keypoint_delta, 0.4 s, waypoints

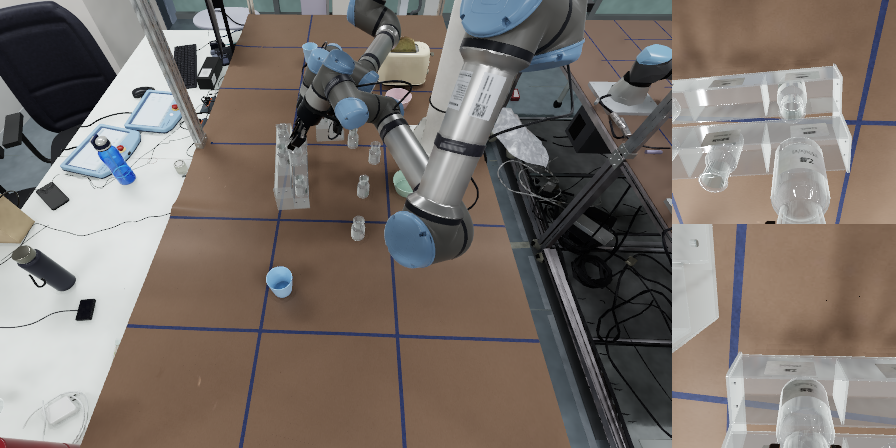R -155 875 1046, -34 94 -2, 8 1 -100, 39. L -147 742 845, -50 87 2, -4 0 -100, 39. Camera 1000, -1 82 58, 100 1 0

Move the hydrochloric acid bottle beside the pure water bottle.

R516401545504501463497501541 L500501505502501538498501460
